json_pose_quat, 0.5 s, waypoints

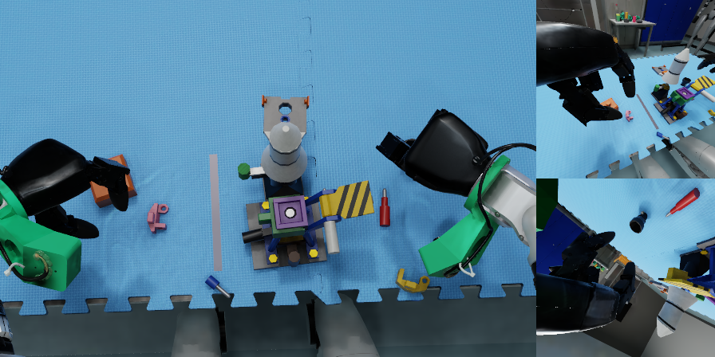R 368 -185 141, 44 -3 -90, 37 92 15, 53, tips -5 50 136, -6 112 134, -43 38 56. L 305 204 186, -19 -33 -92, -63 77 -14, 32, tips 10 -67 133, 8 -103 134, -37 -38 67. Camera 79 29 1040, 29 -2 -96, -7 -100 0
{"right": {"position": [0.368, -0.185, 0.141], "rotation": [0.226, 0.203, 0.952, 0.033], "gripper": 0.053, "thumb": [-0.005, 0.050, 0.136], "index": [-0.006, 0.112, 0.134], "middle": [-0.043, 0.038, 0.056]}, "left": {"position": [0.305, 0.204, 0.186], "rotation": [0.148, 0.317, -0.928, 0.126], "gripper": 0.032, "thumb": [0.010, -0.067, 0.133], "index": [0.008, -0.103, 0.134], "middle": [-0.037, -0.038, 0.067]}}

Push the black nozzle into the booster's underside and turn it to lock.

{"right": {"position": [0.378, -0.190, 0.094], "rotation": [0.320, 0.172, 0.931, -0.042], "gripper": 0.060, "thumb": [-0.004, 0.052, 0.136]}, "left": {"position": [0.302, 0.199, 0.187], "rotation": [0.143, 0.300, -0.934, 0.131], "gripper": 0.037, "index": [0.008, -0.102, 0.134]}}
